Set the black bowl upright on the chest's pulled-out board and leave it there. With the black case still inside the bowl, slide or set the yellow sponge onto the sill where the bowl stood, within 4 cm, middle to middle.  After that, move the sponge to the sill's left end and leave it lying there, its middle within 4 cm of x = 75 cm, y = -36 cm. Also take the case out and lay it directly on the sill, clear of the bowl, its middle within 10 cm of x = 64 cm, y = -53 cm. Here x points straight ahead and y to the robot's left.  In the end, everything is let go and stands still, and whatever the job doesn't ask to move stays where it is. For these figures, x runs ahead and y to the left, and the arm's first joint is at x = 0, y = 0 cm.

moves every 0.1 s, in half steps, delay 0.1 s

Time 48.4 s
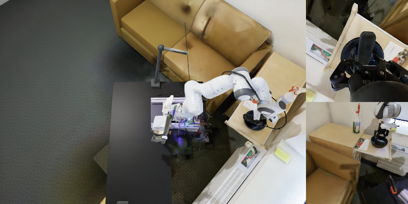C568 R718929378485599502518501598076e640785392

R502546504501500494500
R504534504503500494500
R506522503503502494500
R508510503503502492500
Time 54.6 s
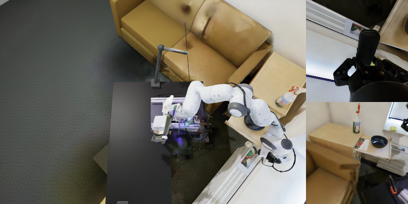C568 R727907293520597489541502591053e634786363

R567526310496508483490
R560542340497506488490
R555558371499504490490
R547566421503502494490
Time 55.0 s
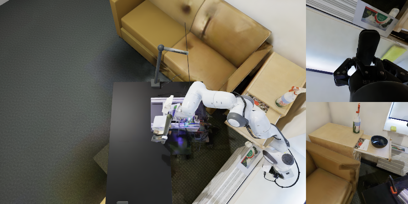C568 R732909267526595485545502589053e637798351

R539568456
R532560479
R527550489
R523544491
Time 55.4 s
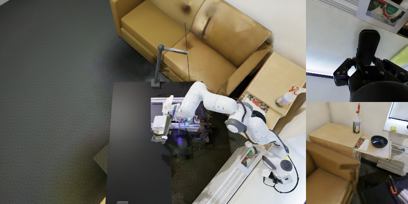C568 R734918261528595484546501589053e639810346

R517542490
R515530488
R513520487
R513510487
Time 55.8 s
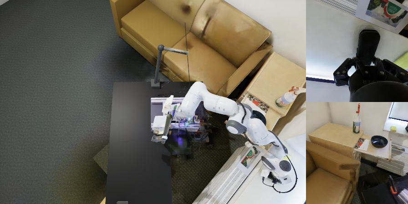C568 R735923261527595485546501589052e640814345

R513506487
R511506489
R511506489
R511508491
R511508491
R511508491
R511508491
R511508491
